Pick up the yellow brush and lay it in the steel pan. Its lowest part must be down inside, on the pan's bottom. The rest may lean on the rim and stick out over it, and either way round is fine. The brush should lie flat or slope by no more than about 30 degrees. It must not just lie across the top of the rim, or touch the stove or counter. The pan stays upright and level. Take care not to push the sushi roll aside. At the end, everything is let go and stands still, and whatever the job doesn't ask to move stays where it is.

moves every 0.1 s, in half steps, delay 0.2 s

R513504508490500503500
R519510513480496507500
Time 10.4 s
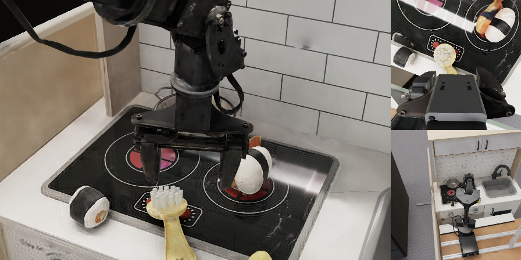C534 R498582354495599509400495504056

R522512516480496507500
R510510510486496505500
R506508508488496504500
R507508507486496505500
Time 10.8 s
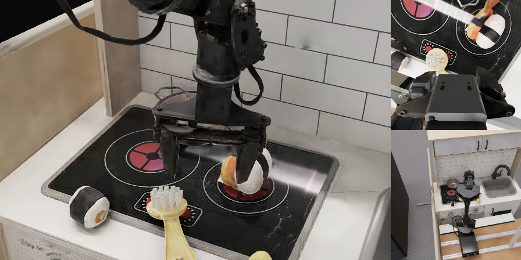C534 R502583357493600503400493505056

R509510509486496505500
R507510507486496505500
R507508507488496504500
R506508508488496504500
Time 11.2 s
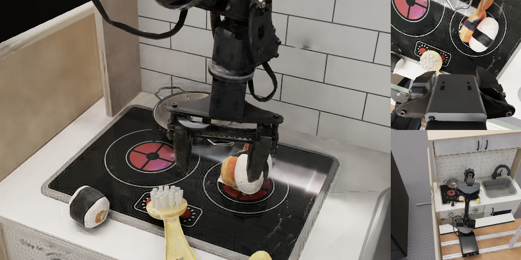C534 R505583358491600496401492506056

R503506508488496504500
R498506504492496503500
R496506501494496502500
R493504500497496502500
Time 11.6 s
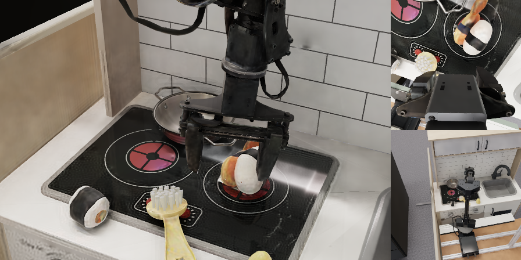C534 R507584359490599491401490506056

R493504500497496502500
R494504502497494502500
R494504502
hold
hold
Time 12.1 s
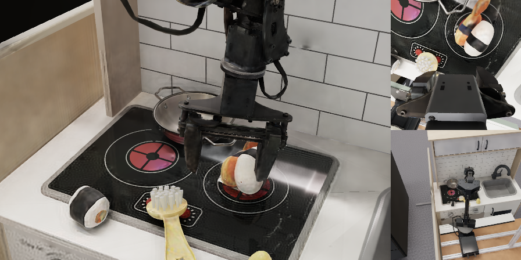C534 R507584359489599490401490506056

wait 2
R481502477510494497494
R463500455523486494494
R473496465520490493500
R476500470521492492500
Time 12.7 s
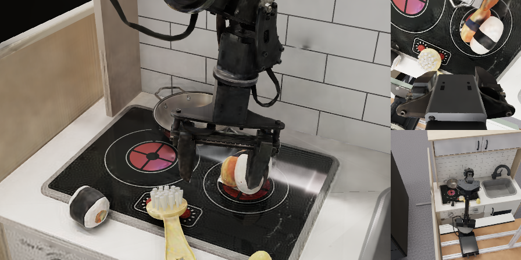C534 R503586356489599491401489500053

R471510467527490493500
R475508469520494493500
R491516487518494494500
R496526498520492493500
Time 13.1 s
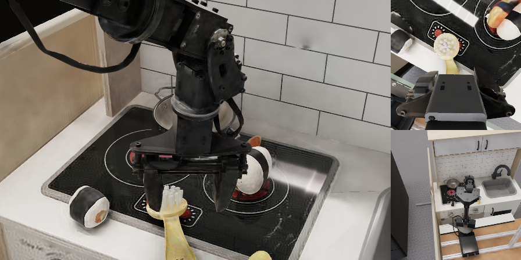C534 R497587350494600504401494489051

R496528498516496496500
R498522497515496497500
R499518498508500497500
R500516497
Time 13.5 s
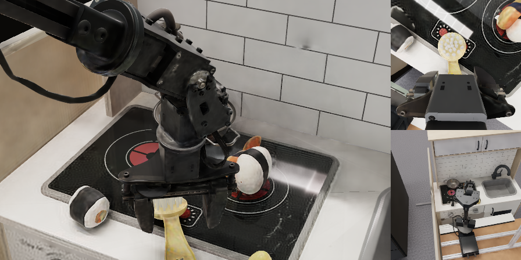C534 R495591349496599515402499482051

R501514502
R501518502
R500518503
R500512500
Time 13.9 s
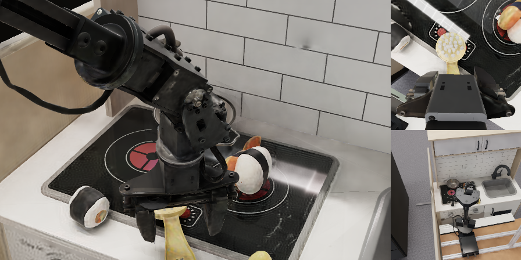C534 R496594349498599517402501482051

R500508500503502500460
R500504500503502500460
R500502500502502499463
R500502500502500499482
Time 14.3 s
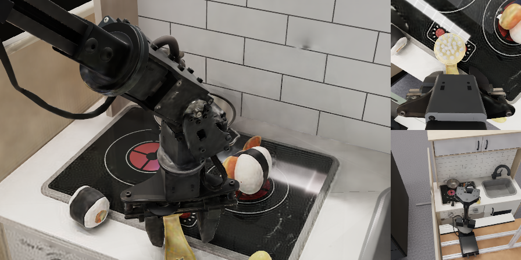C534 R496595349498598517401501483027

R502502499502502499483
R500500500502502499483
R500500500502500499483
hold
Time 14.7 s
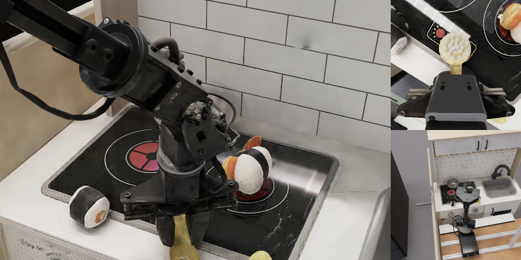C534 R496596349498598517401501483017

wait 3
R500478507
R502452513
R504440536490510500490
R509436560482518498490
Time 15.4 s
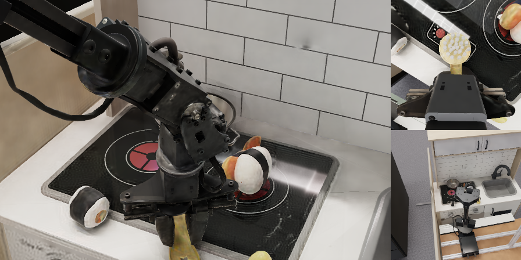C534 R496596349498598518401501483017

R504452574480514500490
R504470574478514501490
R501484553483510500490
R502490555483510500490
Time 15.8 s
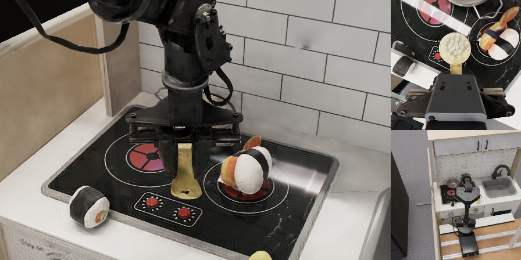C534 R497584361499600508400499497017

R504490564478514501490
R504494556483510500490
R501500549484510499490
R503500545484512499490
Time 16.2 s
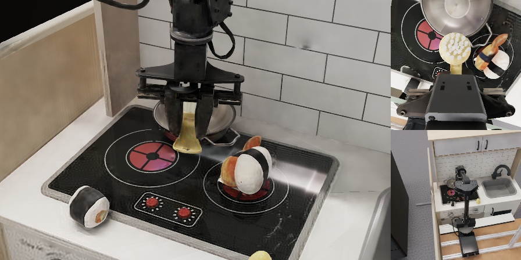C534 R498581371497600498400498507017

R503500545487508499490
R502500533488508501490
R504498522492506499490
R503500518492506499490
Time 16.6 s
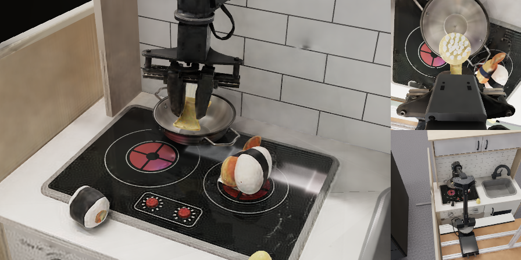C534 R498582381496599489401497514017

R502500516489506498490
R502500516489506498490
R499500516490506500490
R501498514490508500490
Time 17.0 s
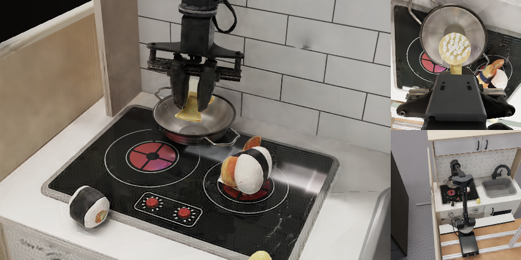C534 R498582385495599484402498519017

R502498513492508499490
R501498512493504497490
R500498507494502499490
hold
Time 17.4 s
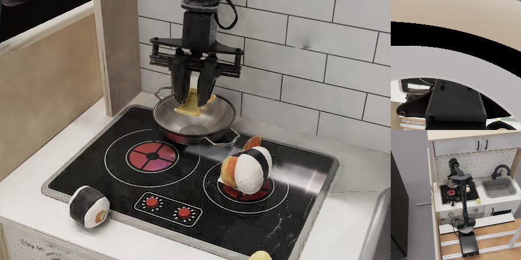C534 R498583388493598480403498524017

hold
R500496497
R500494497
hold
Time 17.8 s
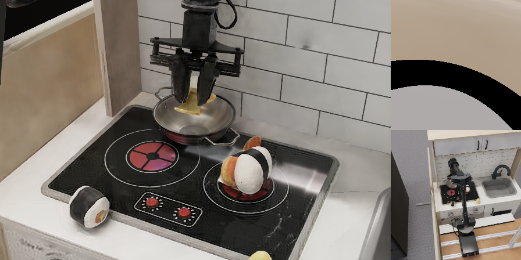C534 R498583388493598479403498524017

hold
hold
hold
R498512501
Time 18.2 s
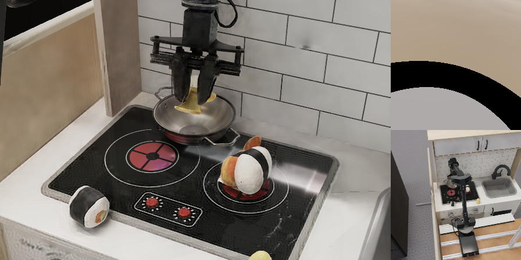C534 R499583388493597478403499525017

R498520501
R498524501
R498522501
R498518501
R498518501
R500520500
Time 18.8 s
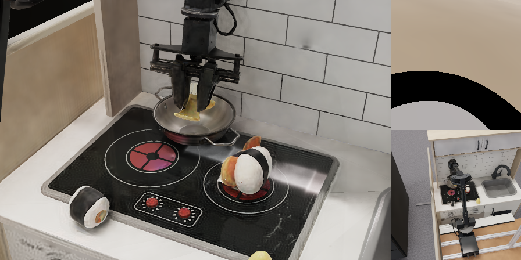C534 R498585388493597477403499525017

R499522498
R499516498
R497508500
R498506501
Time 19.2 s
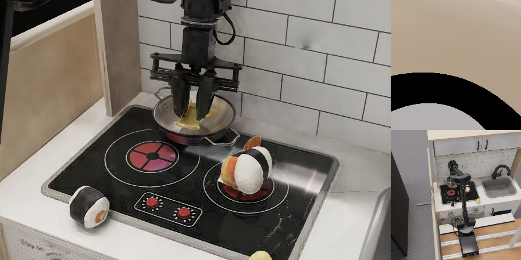C534 R498588388493597477403499524017

R500506500
R500506500
R500506500
hold
hold
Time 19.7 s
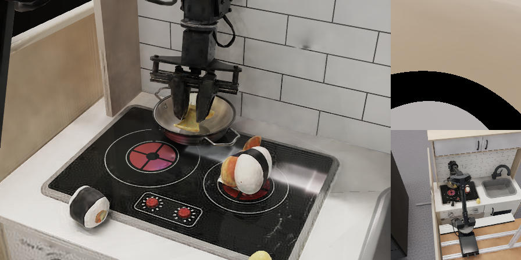C534 R498589388493597477403499525017

hold
hold
hold
R500500500499500498516
R498500501500500500516
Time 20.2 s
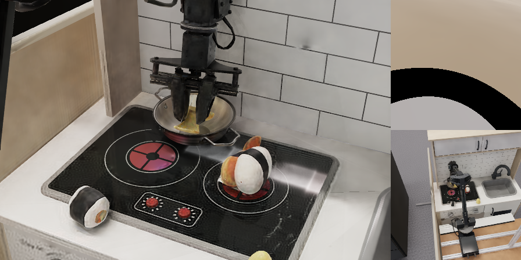C534 R498589388493597477403499525017

R500500500500500500513
hold
hold
hold
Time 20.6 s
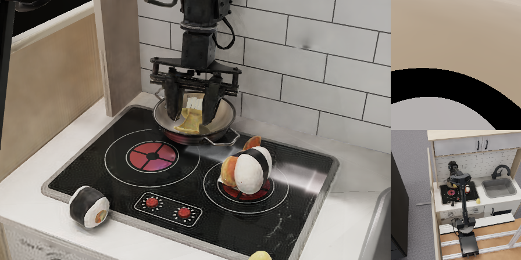C534 R498589388493597477403499525031

hold
R502474506
R502450513
R522440496516500496524
R539442475529498492524
R548452458533500491514
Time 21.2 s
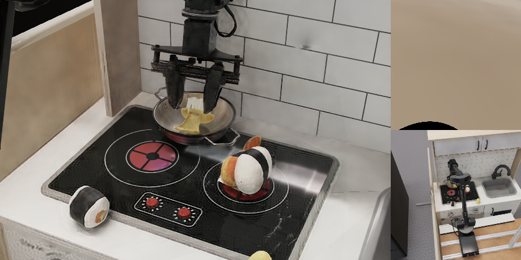C534 R498586389493597477403499525031

R553468454529504492500
R543480457521504495500
R522486476513502498500
R519486482506502498500
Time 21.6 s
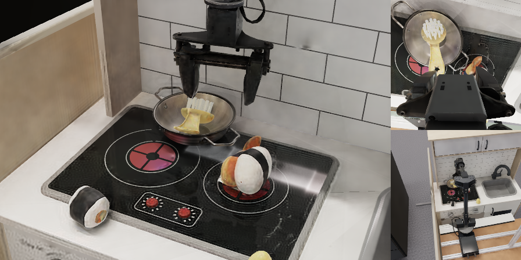C534 R507578382500600496403501523055

R519488482
R522486479
R519488482
R516488484
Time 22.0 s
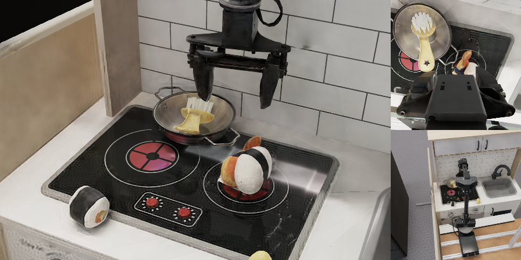C534 R510577379501600500403501524055

R515488487
R514488485
R514488485
R513488488
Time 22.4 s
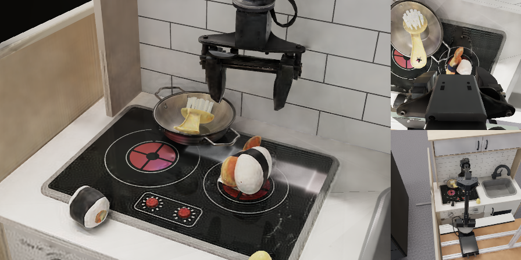C534 R513576377501600500403501524055

R509490491
R504492495
R502494496
R502494496
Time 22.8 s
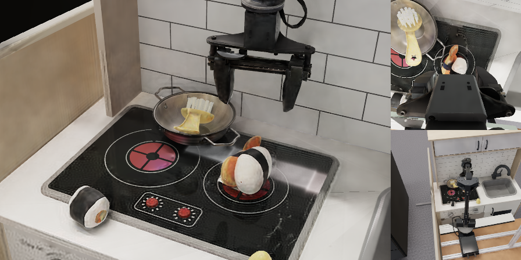C534 R515575376502600501403501524055

R502492496
R501494494
R500496497
hold
hold
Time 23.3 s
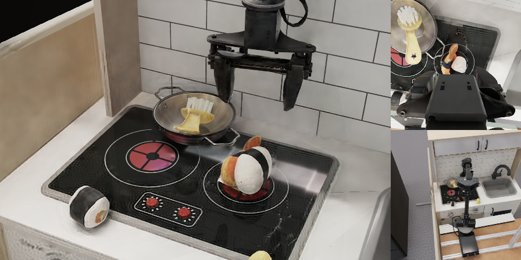C534 R515575375502600501403501524055

hold
hold
hold
hold
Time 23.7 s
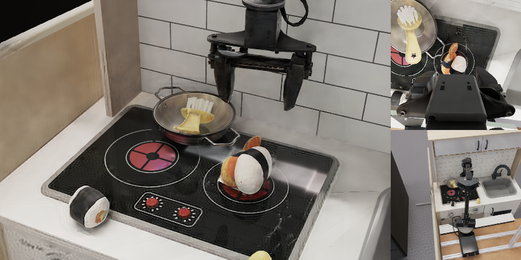C534 R515575375502600501403501524055

hold
hold
hold
hold
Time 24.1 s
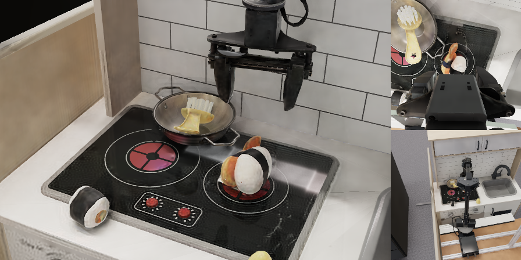C534 R515575375502600501403501524055

hold
hold
hold
hold
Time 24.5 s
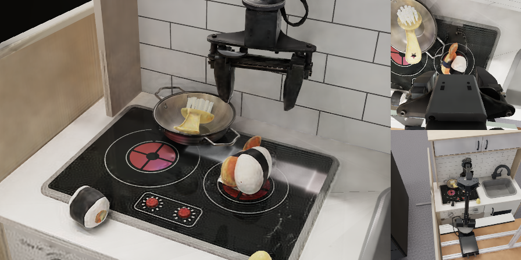C534 R515575375502600501403501524055

done
